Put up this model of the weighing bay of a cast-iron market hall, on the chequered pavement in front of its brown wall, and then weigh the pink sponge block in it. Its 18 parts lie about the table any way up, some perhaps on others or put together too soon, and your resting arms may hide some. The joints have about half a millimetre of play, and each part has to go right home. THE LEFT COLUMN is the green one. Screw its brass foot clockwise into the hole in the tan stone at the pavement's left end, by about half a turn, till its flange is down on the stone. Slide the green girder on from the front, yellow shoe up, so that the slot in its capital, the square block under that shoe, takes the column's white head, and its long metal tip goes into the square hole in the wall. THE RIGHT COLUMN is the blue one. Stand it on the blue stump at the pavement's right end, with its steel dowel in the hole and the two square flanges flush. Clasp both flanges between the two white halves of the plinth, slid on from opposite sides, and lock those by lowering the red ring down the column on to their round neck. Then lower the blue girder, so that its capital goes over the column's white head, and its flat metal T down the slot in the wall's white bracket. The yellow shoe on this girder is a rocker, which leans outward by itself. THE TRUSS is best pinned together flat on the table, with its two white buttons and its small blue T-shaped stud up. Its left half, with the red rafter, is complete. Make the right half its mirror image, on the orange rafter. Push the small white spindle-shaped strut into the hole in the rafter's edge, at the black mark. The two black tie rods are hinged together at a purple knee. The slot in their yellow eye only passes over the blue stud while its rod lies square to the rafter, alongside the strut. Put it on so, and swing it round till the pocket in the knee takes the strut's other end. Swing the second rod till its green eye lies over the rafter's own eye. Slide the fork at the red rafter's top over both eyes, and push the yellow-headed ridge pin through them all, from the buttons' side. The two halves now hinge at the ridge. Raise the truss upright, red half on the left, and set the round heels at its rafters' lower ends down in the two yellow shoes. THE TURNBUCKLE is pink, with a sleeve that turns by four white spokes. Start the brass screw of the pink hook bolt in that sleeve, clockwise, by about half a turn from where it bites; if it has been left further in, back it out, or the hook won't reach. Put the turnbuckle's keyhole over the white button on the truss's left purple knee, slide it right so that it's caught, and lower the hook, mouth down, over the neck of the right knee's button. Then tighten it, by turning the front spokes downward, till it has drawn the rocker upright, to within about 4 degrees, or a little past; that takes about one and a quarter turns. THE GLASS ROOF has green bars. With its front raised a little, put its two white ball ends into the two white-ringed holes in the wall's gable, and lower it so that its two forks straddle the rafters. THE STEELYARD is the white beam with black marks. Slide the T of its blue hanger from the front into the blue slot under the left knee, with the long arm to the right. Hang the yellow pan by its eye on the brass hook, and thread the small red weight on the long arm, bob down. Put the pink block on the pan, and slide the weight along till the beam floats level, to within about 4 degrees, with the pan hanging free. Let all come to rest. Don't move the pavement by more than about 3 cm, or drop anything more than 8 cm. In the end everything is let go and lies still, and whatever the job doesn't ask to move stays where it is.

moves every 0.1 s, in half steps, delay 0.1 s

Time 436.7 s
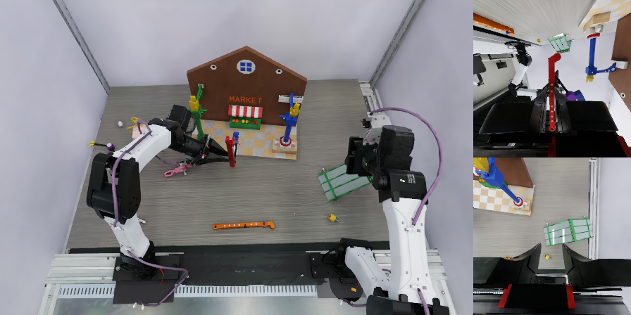C560 R580683354500565576600500501046 L491696365586550486523488597012

L499502496
L499502496
L499502496
L499504496
L499504496
L499502496
L499502496
L499504496
L499504496
L499502496
L499504496
L499502496
L499502496
L499504496
L499502496
L499502496
L499504496
L499504496
L499502496
L499502496
L499502496
L499502496
R472496503509488503482 L499502496
R442492504517474507482 L499502496
R418488505523462512487 L499502498
R402490508526454515500
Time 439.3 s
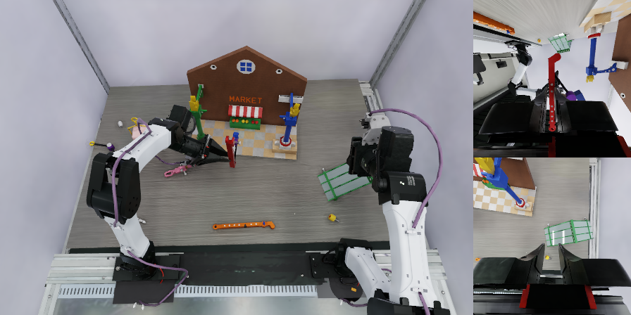C560 R577682354496562578600500505029 L491696365586549486523489597012

R401492511526452517500
R399492513526452517500
R397488512527452519500
R395482513529450518500
R397482512529450518500
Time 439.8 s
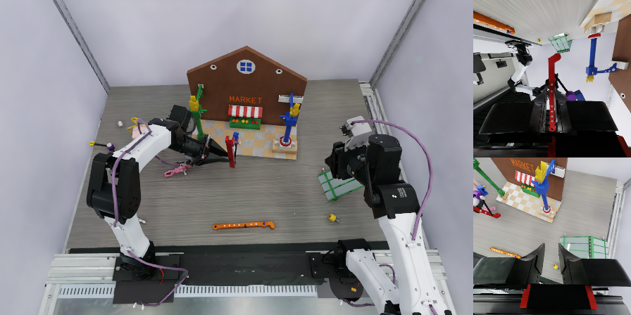C560 R561681355469549582594505532028 L491696365586549485523489597012

R396482510527450519500
R397480508529450518500
R397478506529448518500
R397478506529448518500
R397478506529446518500
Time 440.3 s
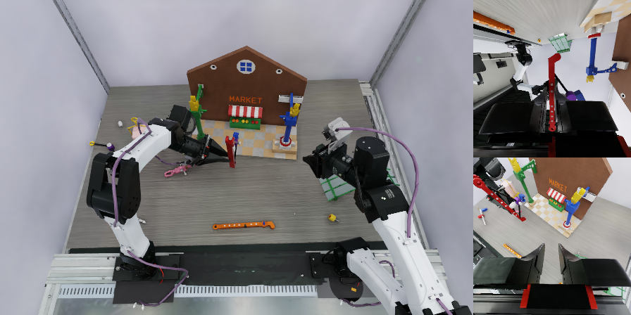C560 R544678357443533575581507558028 L491696365586549485523489597012

R396480504528446516500
R397482500530446515500
R398478497532446515500
R399478495532444515500
R401474492535444516500
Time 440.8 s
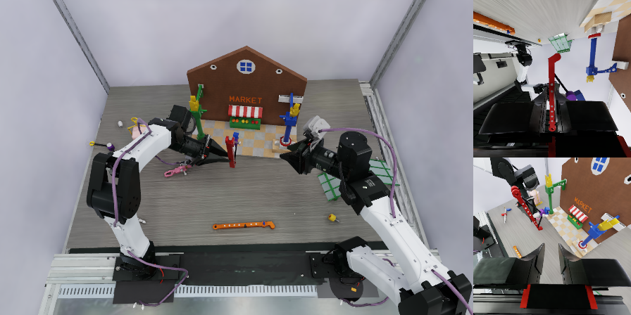C560 R527676360421520559561505579028 L491696365586549485523489597012

R402476489535444516500
R401480488535444516500
R407482486532448515500
R429482483527460512500
R440486484522470510500
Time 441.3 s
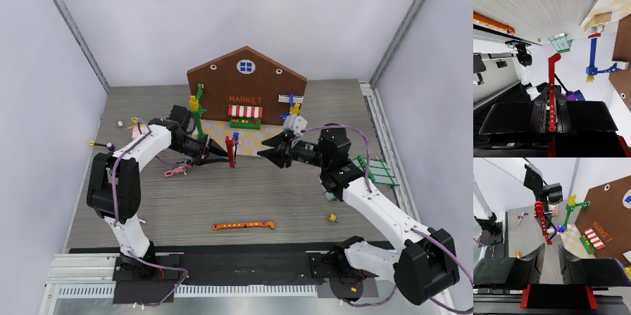C560 R510676362407507535535497594028 L491696365586549485523489597012

R450484487520478510500
R453492492517482507500
R462496493514486506500
R469494495512490505500
R473492494512492505500
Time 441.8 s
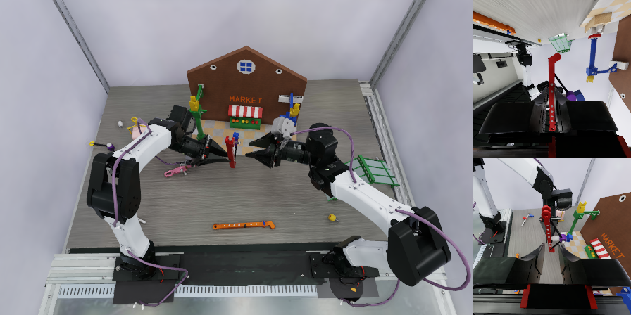C560 R502677362403502526526493596028 L491696365586549485523489597012

R475496493509494503500
R475498495508494504500
R476500497508496504500
R477502499507496502500
R480500498505498503500
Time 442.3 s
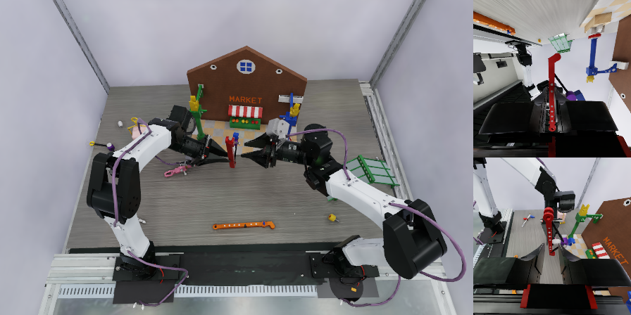C560 R499678362403501523523491597028 L491696365586549485523489597012

R487496498505498503500
R491490497505500503500
R491490497505500503500
R491492497
R491492497
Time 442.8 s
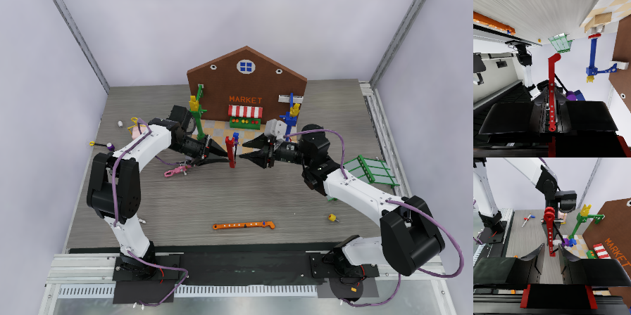C560 R498679362403501522522491597028 L491696365586549485523489597012

R492492496
R493492498
R493492498
R493492498
R493492498
R493492498
R493494498
R495496497
R497498499
R498500501
hold
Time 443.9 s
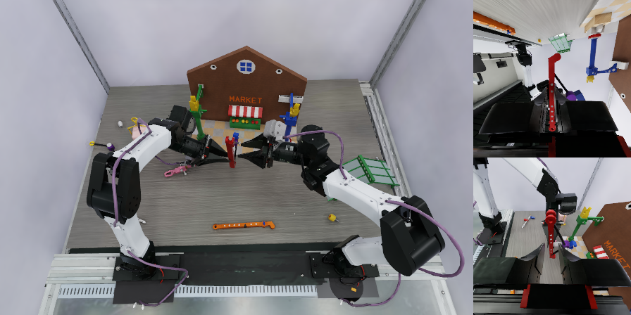C560 R497678362402500522522489597028 L491696365586549485523489597012

hold
R489510504
R478518505499500503500
R478518505
R479518507
R483512507
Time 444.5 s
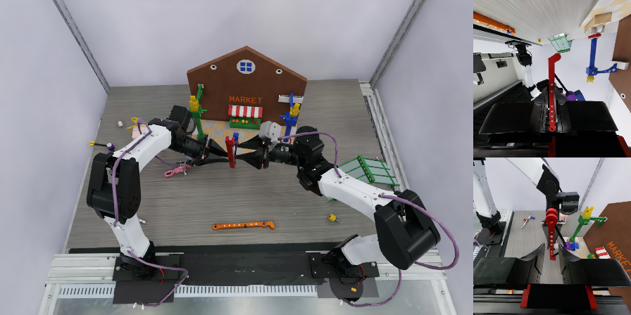C560 R494680362402499522522489597028 L491696365586549485523489597012

R487510504
R487512504
R489510504
R490508503
R489510506
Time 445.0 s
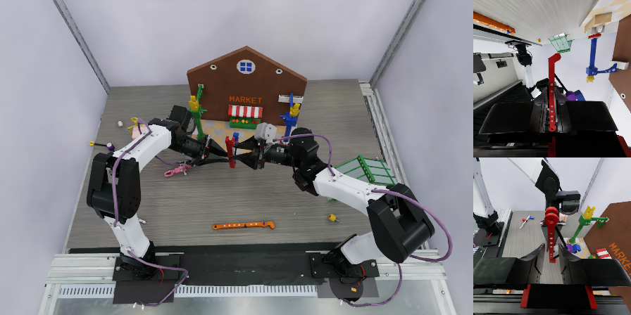C560 R491682363402499522522489597028 L491696365586549485523489597012

R489508506
R489508504
R492502502
R496498501
R499496503
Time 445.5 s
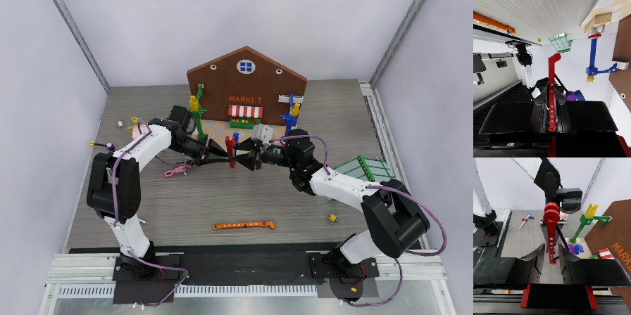C560 R490684364402499522522489597028 L491696365586549485523489597012

hold
hold
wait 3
R500500500498500501472
R500500500498500501472
R500500500498500501483
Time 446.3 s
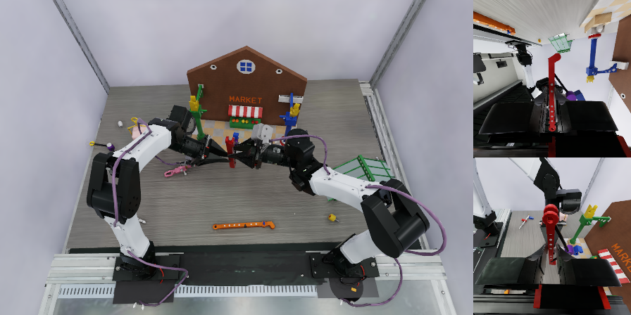C560 R490684364402499522522489597015 L491696365586549485523489597012

R500500500500500500490
R500500500500500500490
R500500500500500500490
L500500500500500500514
L500500500500500500511
L500500500500500500510
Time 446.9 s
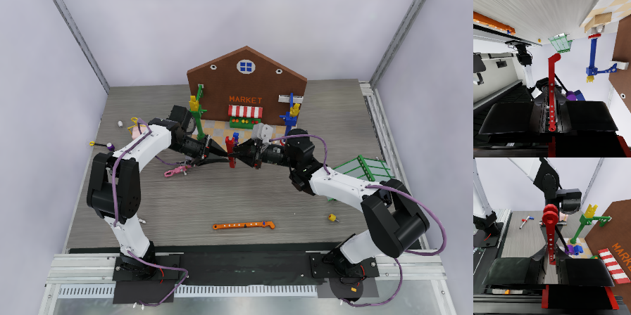C560 R490684364403499522522490597011 L491696365586549485523489597017

hold
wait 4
L480492504
L466484505
L456476506
L463478508
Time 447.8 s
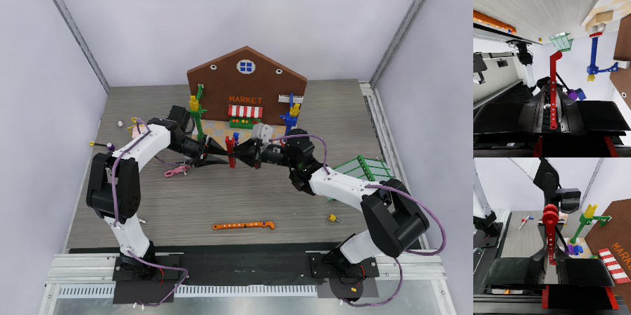C560 R490684364403499523523490597011 L489695364586549485523489597023

L468480506
L473486502
L472484505
L473486507
L474486504
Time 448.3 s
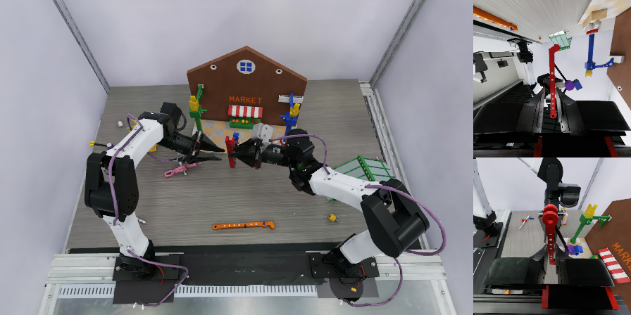C560 R490684364403499523523490597011 L484692366586549485523488596023

L476486504
L476486504
L478488505
L484492503
L489494504
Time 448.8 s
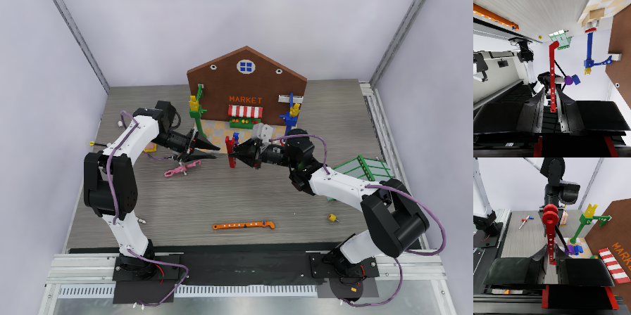C560 R490684364403499523523490597011 L481690366586549485524487596023

L490494503
L491494505
L492496507
L492496507
L492496507
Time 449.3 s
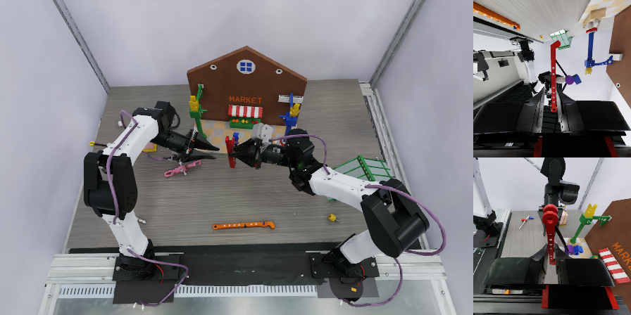C560 R490684364403499523523490597011 L480690365586549484524488596023

L492496507
L494494506
L494494506
L494496506
L495498504
L495498504
L495498504
L495498504
L496498506
L496498506
